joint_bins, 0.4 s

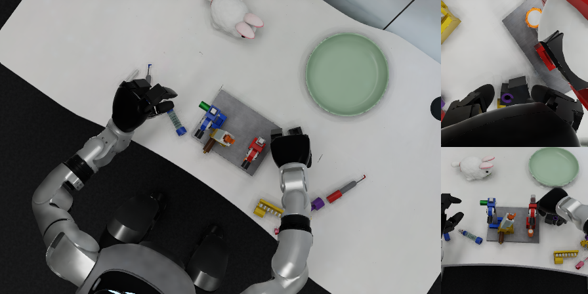R joints -69 -35 94 44 -9 -7 -4, 386 -117 35, -1 -8 -100, 64 77 -7, 47, tips -12 45 136, -13 101 133, -47 33 64. L joints -11 42 -24 10 27 -8 49, 359 165 149, 72 -55 -41, 48 -3 88, 30, tips 6 62 125, 8 100 131, 44 39 55. Camera 242 -26 1392, 6 4 -100, 50 -87 0

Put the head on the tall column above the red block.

133 138 129 148 126 119 121 145 128 128 128 128 128 128 128 128 128 128 128 128 128 128 128 128 89 128 128 128 128 128 128 128 128 128
